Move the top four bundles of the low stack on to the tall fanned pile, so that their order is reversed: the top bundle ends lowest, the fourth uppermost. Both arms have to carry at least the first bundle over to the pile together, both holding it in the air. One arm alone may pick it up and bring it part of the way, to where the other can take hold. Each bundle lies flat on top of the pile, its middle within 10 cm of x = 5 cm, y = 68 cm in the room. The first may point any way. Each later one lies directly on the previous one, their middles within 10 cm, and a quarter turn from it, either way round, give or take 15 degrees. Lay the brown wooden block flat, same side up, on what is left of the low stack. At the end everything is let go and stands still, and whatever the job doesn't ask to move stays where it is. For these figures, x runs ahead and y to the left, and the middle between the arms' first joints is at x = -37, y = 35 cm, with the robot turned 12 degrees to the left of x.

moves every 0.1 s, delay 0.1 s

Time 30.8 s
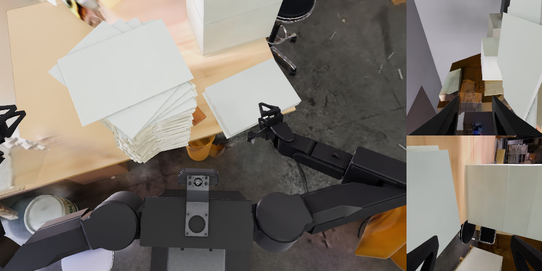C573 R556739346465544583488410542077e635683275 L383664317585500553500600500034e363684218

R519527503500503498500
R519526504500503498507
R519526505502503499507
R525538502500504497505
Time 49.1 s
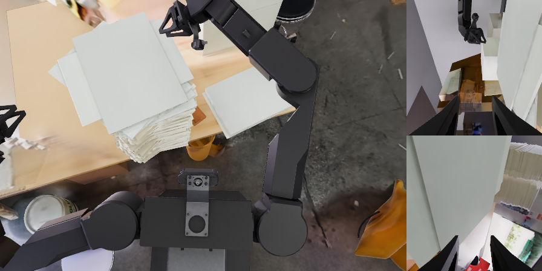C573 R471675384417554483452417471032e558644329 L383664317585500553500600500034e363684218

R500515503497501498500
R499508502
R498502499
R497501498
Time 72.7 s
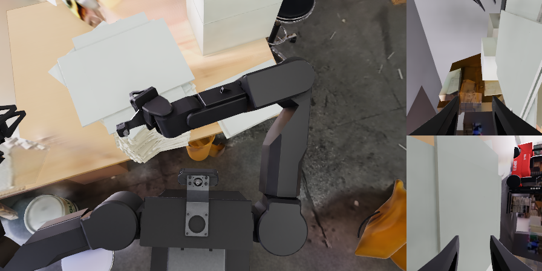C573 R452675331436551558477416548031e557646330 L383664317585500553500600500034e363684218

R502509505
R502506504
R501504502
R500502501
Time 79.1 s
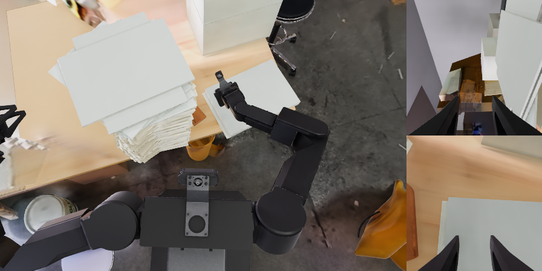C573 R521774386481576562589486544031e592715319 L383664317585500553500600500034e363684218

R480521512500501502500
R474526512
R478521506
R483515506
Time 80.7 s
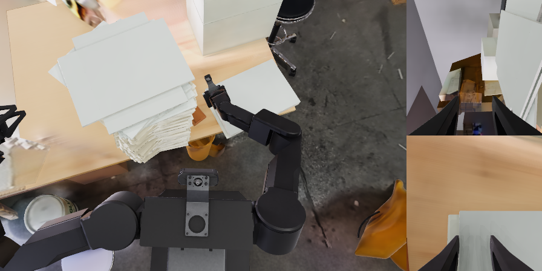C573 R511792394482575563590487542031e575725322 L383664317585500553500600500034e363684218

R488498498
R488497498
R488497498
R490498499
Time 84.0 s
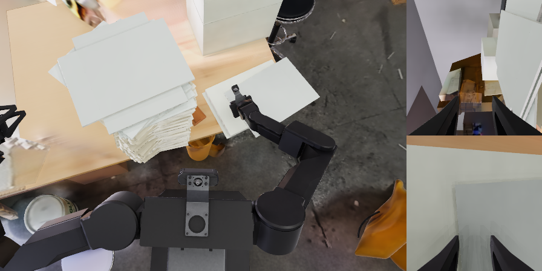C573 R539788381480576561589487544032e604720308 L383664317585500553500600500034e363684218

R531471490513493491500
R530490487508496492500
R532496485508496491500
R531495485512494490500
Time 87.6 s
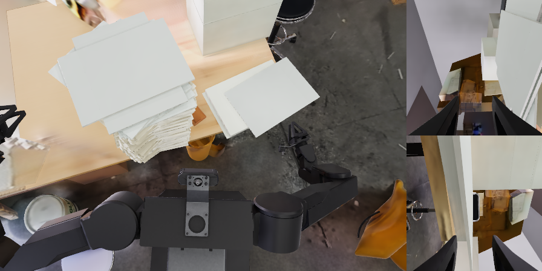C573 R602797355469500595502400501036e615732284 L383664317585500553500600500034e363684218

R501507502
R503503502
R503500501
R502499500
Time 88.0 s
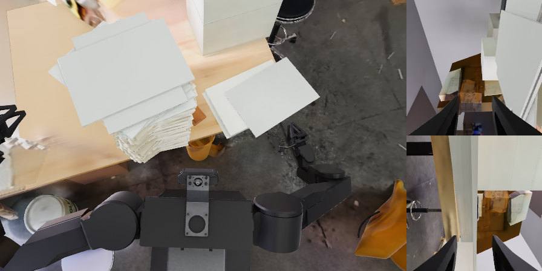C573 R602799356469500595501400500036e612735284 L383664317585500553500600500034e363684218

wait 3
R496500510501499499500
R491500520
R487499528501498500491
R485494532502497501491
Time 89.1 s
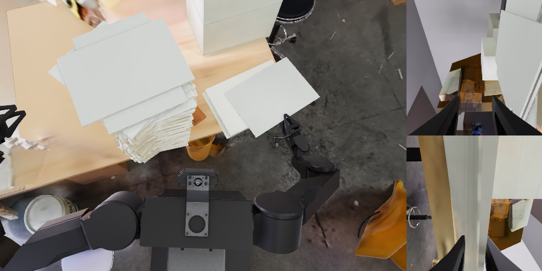C573 R596799370465499594500400499007e606737291 L383664317585500553500600500034e363684218

R500499504499500500493
R500499502500500499495
R499499501500499500495
R499499501500499500495
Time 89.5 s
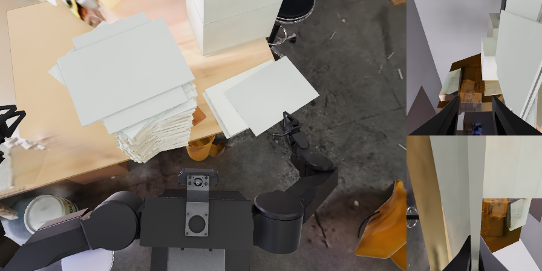C573 R596798370466499594500400499005e607734292 L383664317585500553500600500034e363684218

R500487501
R500474501
R500453500
R503435501
R502424503504499502495
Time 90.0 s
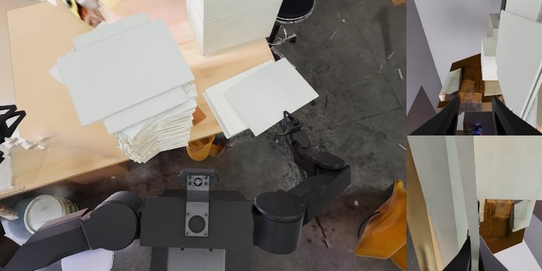C573 R596789368465505593498400504005e615724291 L383664317585500553500600500034e363684218

R500419506505500503495
R497421505504499503495
R497423503504499503495
R499423502504499503495
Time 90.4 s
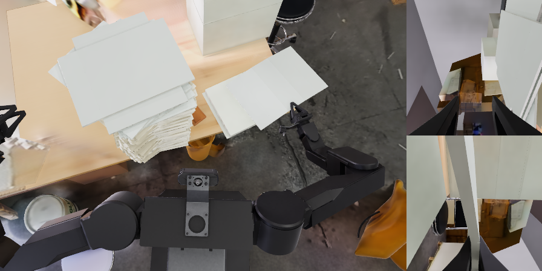C573 R596765370465504594498400504005e627704286 L383664317585500553500600500034e363684218

R499421502504499502495
R499443502505499502495
R498465502506500503495
R499487502503500501495
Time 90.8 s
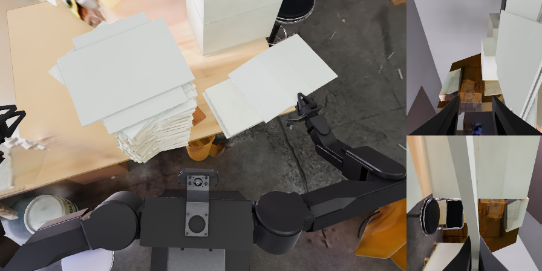C573 R597748370465503594499400503005e632692280 L383664317585500553500600500034e363684218

R498489501503500501495
R498488502503499501495
R497488502503499502495
R499489503503500501495
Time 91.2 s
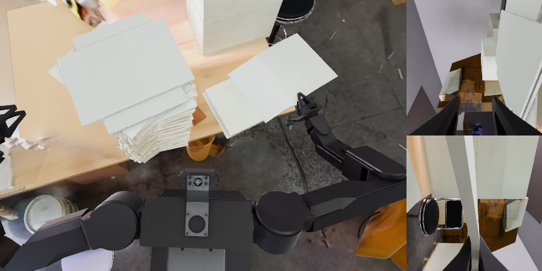C573 R596748369464502593499400502005e632692280 L383664317585500553500600500034e363684218

R501490503503501501495
R501492503
R501495502
R501497501
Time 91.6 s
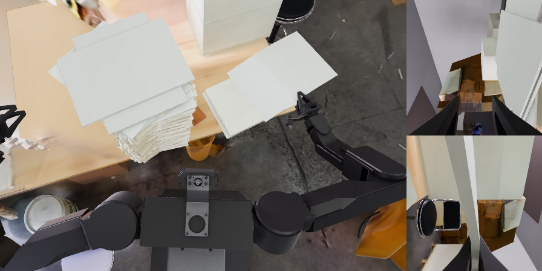C573 R596746370465500594500400500005e632691280 L383664317585500553500600500034e363684218

hold
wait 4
R498487501500498500495
R496474501500496500495
R494453503501494500495
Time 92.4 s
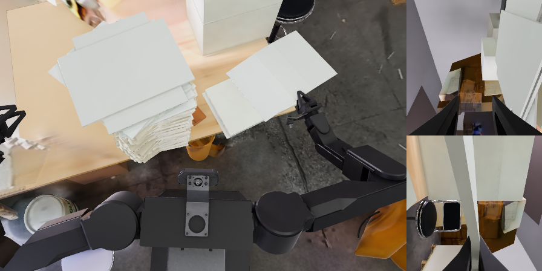C573 R594740371460502592499400502005e634687277 L383664317585500553500600500034e363684218

R493441504501493501495
R491435504502491501495
R489435503502491501495
R489439504501492501495
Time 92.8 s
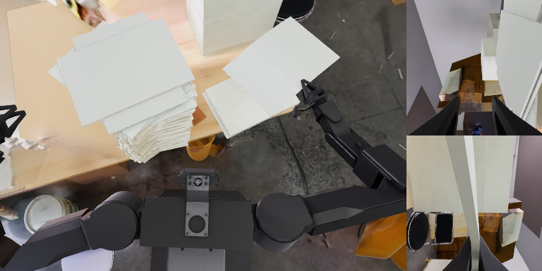C573 R591720372451502587499400501005e636679270 L383664317585500553500600500034e363684218

R490439503502492501495
R490439503502492501495
R491439504501492501495
R489439504501491501495
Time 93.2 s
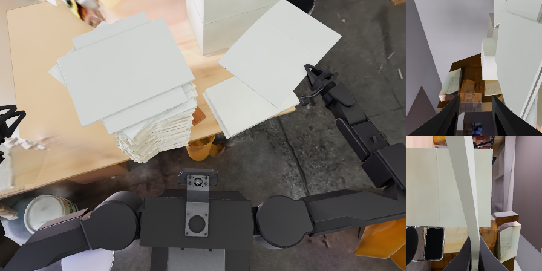C573 R586694374439502579499400502005e637673265 L383664317585500553500600500034e363684218

R487439505502491501495
R477444506502489500495
R469448508501488500495
R461462508500487500495
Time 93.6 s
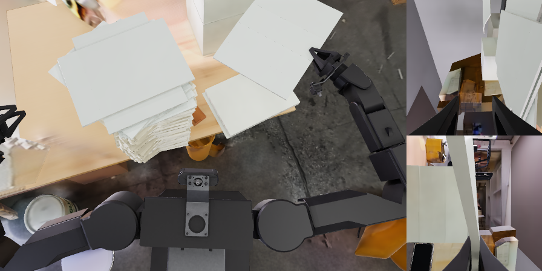C573 R577673374427501569499400500005e636669267 L383664317585500553500600500034e363684218

R461473507501488500495
R466483507499490501495
R479492507498495501495
R476493506500494500495
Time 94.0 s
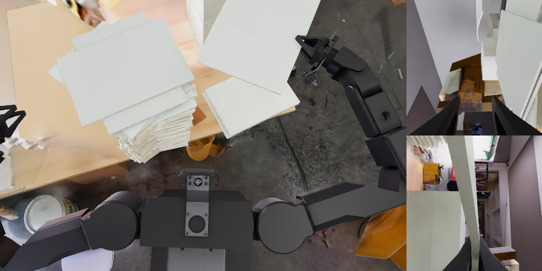C573 R566666375419500559499400499005e633666275 L383664317585500553500600500034e363684218

R469495504499492500495
R459494505499490500495
R468496503499492500495
R471498503499493500495
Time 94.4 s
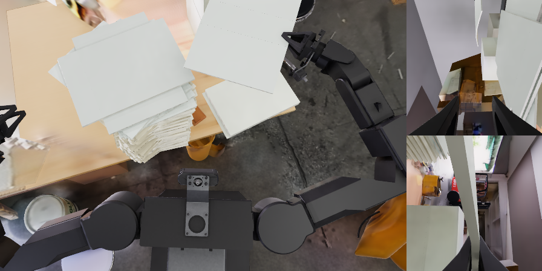C573 R553665375413501550498400499005e630664282 L383664317585500553500600500034e363684218

R469501504499493500495
R460502504499491500495
R466503503499493500495
R470505503498493500495
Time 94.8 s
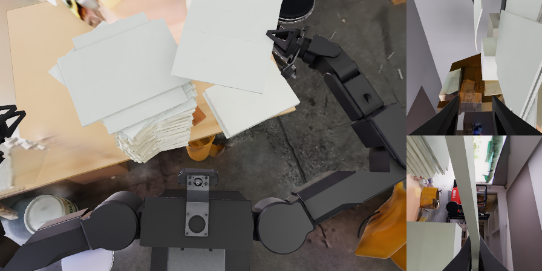C573 R542664375409501542498400498005e627663288 L383664317585500553500600500034e363684218

R468506504498493501495
R461507505498492501495
R466509504497493500495
R470509504497493500495
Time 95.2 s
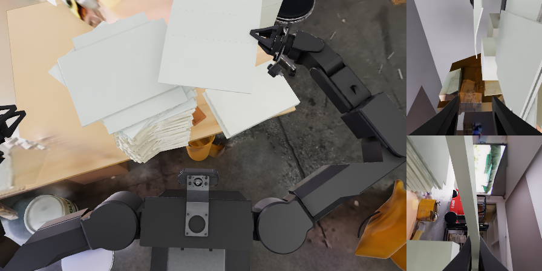C573 R530664375406501533498400497005e622662296 L383664317585500553500600500034e363684218

R470507506497493500495
R463508508497492500495
R468508504497494500495
R469509504498494500495
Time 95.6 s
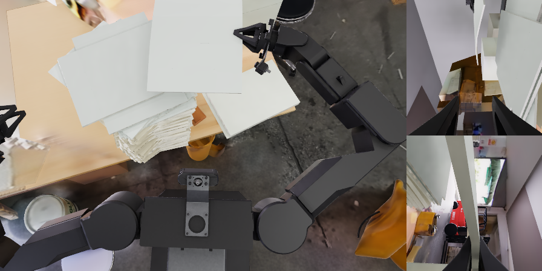C573 R518664375403502522498400497005e615661305 L383664317585500553500600500034e363684218

R468509505498493500495
R462509507497492499495
R468510504497494499495e476497521
R470510504498494499495
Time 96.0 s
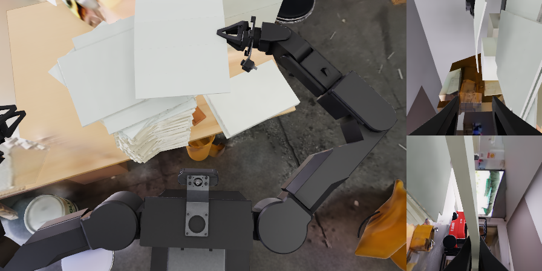C573 R507664375401501513498400497005e608660312 L383664317585500553500600500034e363684218

R469509506498494499495
R462506508498493499495
R468507504498494499495
R469508504498494499495
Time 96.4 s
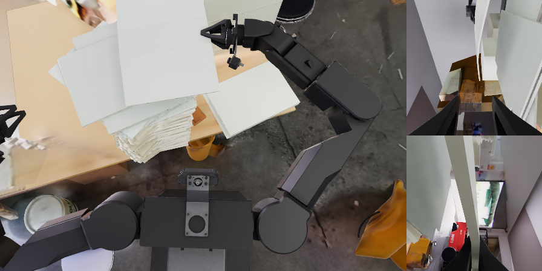C573 R495665375400502503497400497005e599659318 L383664317585500553500600500034e363684218

R469509506498494499495
R462509509498493500495
R468511505498494499495
R469512505498495499495
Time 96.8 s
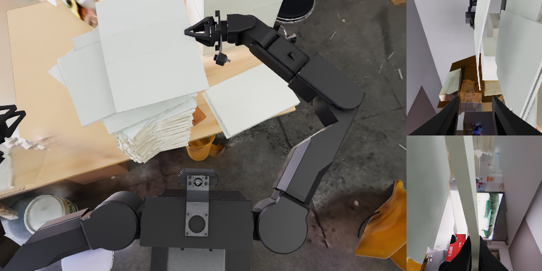C573 R483665375400502492498400497005e587658325 L383664317585500553500600500034e363684218

R468511506498494499495
R462512509498494498495
R470512505498495498495
R471516503498495497495
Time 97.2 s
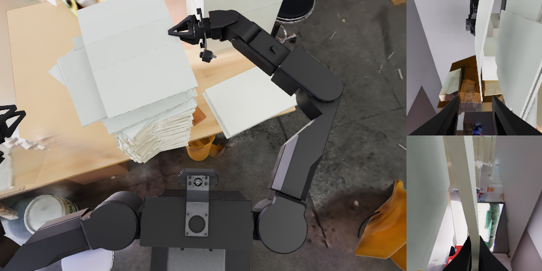C573 R472666376401504484497400496005e577658330 L383664317585500553500600500034e363684218

R471520507499495496495
R469522511499496495495
R470533505501496491495
R479542504503497487495
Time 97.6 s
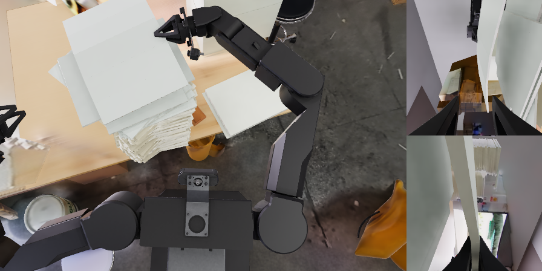C573 R462672376404513475489401491005e565658333 L383664317585500553500600500034e363684218

R490534507501500490495
R495524507503502489514
R497520503506501486508
R495521501507501482517
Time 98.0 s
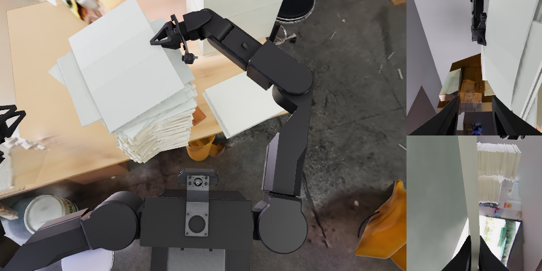C573 R461679378407530477474405484016e560655333 L383664317585500553500600500034e363684218

R494522500507501481509
R493526499507500481514
R493528498508500480509
R505522504504500487505e486488496
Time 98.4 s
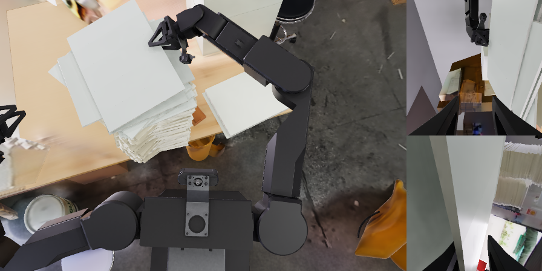C573 R460684377416551482454415473031e556648331 L383664317585500553500600500034e363684218

R517514510500500494500
R527511518498502497500
R532509524499504498500
R527510522499505498500
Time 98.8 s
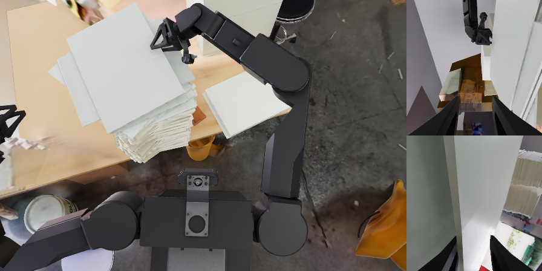C573 R467683380417553481453416471031e556645329 L383664317585500553500600500034e363684218

R520491517498505498500
R514473511497503497500
R509476510499503498500
R504492510500503499500
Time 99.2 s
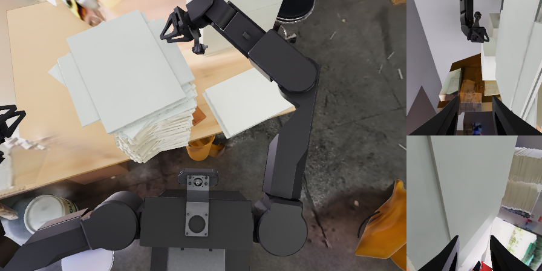C573 R472673383417554483452417471031e558642328 L383664317585500553500600500034e363684218

R502513505497502498500
R501521504496502497500
R501520504496502497500
R501519503496501497500
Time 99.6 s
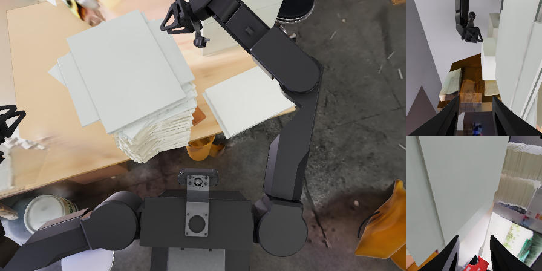C573 R472671383417554484452417471031e558640327 L383664317585500553500600500034e363684218

R500516502497501498500
R498509501
R498502500
R498501499
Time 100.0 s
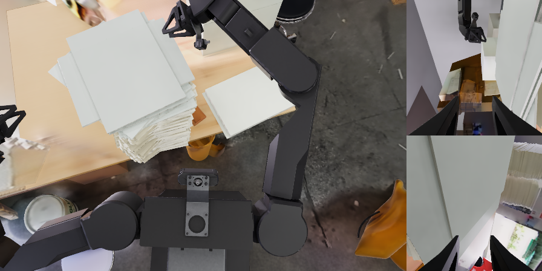C573 R472675384418554483450417474031e557642328 L383664317585500553500600500034e363684218

hold
hold
hold
R509500497497503500500
R517501495495507501500
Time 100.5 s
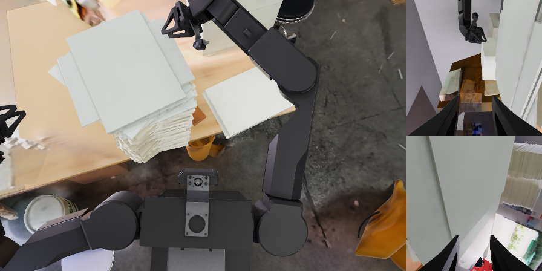C573 R472677383417554484450416478031e561641327 L383664317585500553500600500034e363684218

R531501489492510501500
R543497489490513502500
R534493491494509502500
R529495487494508502500
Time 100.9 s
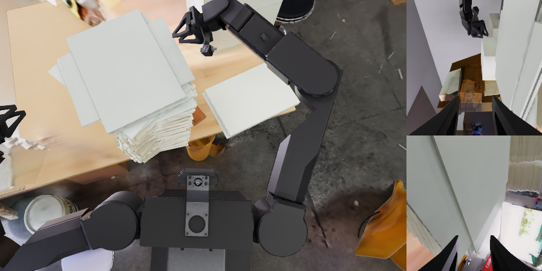C573 R484678381414551491449414495031e571641324 L383664317585500553500600500034e363684218

R530497485492511502500
R528497485494507501500
R533494490494509502505
R532496489492513503505
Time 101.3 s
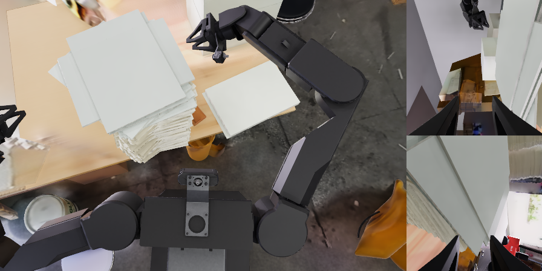C573 R492679378413549498451414513033e583640319 L383664317585500553500600500034e363684218

R526497487495508502500
R528498489494509502500
R527500489491513503500
R532504485490513503500
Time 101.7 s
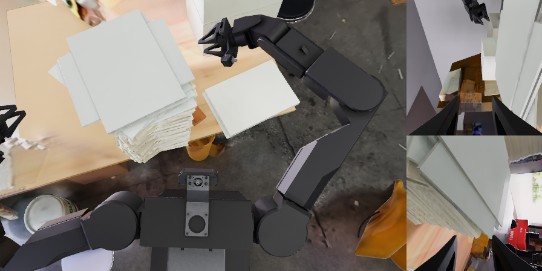C573 R503681373412546507459416534035e595642313 L383664317585500553500600500034e363684218

R536505488490515503500
R529509489490515502506
R525512487490514502506
R523516489489514502507
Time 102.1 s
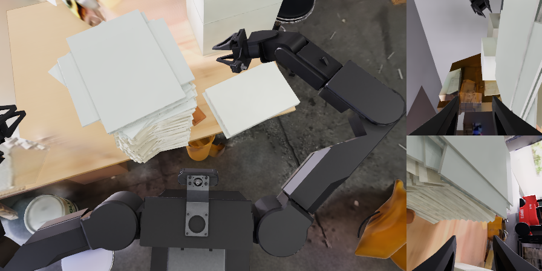C573 R512684371413545519470420552040e605644307 L383664317585500553500600500034e363684218

R523521490488515502500
R520524491488515502505
R517528491488515502500
R515531492488515502506
